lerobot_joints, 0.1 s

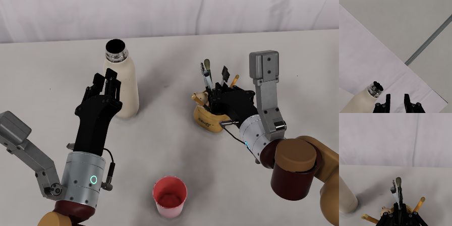R joints 45 31 -60 -89 69 13 -34, 626 -86 136, 89 24 -38, 19 -97 -15, 5. L joints -10 26 23 -109 -67 -7 17, 571 129 267, 97 -22 12, -25 -71 66, 24. Camera 168 60 782, 53 -5 -85, -9 -100 0
{"right_j1.pos": 45.0, "right_j2.pos": 31.4, "right_j3.pos": -60.0, "right_j4.pos": -88.6, "right_j5.pos": 68.7, "right_j6.pos": 12.8, "right_j7.pos": -34.0, "right_grip.pos": 7, "left_j1.pos": -9.9, "left_j2.pos": 25.9, "left_j3.pos": 22.5, "left_j4.pos": -109.3, "left_j5.pos": -67.0, "left_j6.pos": -6.5, "left_j7.pos": 17.5, "left_grip.pos": 35}

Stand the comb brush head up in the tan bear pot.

{"right_j1.pos": 44.0, "right_j2.pos": 30.6, "right_j3.pos": -61.0, "right_j4.pos": -86.9, "right_j5.pos": 67.6, "right_j6.pos": 11.2, "right_j7.pos": -33.2, "right_grip.pos": 0, "left_j1.pos": -9.9, "left_j2.pos": 25.9, "left_j3.pos": 22.5, "left_j4.pos": -109.3, "left_j5.pos": -67.0, "left_j6.pos": -6.5, "left_j7.pos": 17.5, "left_grip.pos": 35}
